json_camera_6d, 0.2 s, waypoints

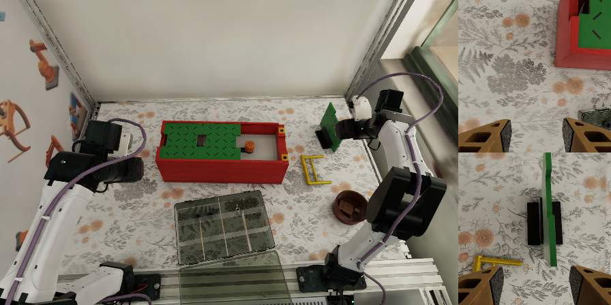R 401 -78 903, -13 -5 99, 99 -11 12, 50. L -277 47 729, -3 7 100, 100 -3 3, 40. Camera 879, 1 -54 -84
{"right": {"position": [0.401, -0.078, 0.903], "rotation": [-0.099, -0.993, -0.061, 0.987, -0.106, 0.122], "gripper": 0.050}, "left": {"position": [-0.277, 0.047, 0.729], "rotation": [-0.035, -0.997, 0.069, 0.999, -0.033, 0.034], "gripper": 0.040}}

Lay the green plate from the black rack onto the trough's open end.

{"right": {"position": [0.415, -0.080, 0.902], "rotation": [-0.122, -0.986, -0.112, 0.985, -0.135, 0.109], "gripper": 0.050}, "left": {"position": [-0.277, 0.047, 0.729], "rotation": [-0.035, -0.997, 0.069, 0.999, -0.032, 0.034], "gripper": 0.040}}
